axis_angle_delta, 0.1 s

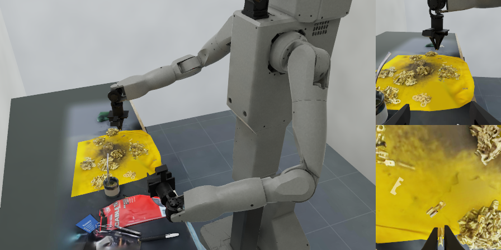R 550 -475 67, -1 0 -100, 90 -44 -1, 6. L 547 70 189, -1 -100 0, -100 1 1, 53. Base. Camera 861 1073 1138, -34 -75 -57, -91 42 0

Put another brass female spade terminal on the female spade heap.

right position: 1.3 -3.2 0.1; rotation: -0.33 0.08 -0.94 1.1; gripper: 0.0
left rotation: 0.22 0.97 -0.03 0.1; gripper: 5.2
base: 0.0 0.0 0.0
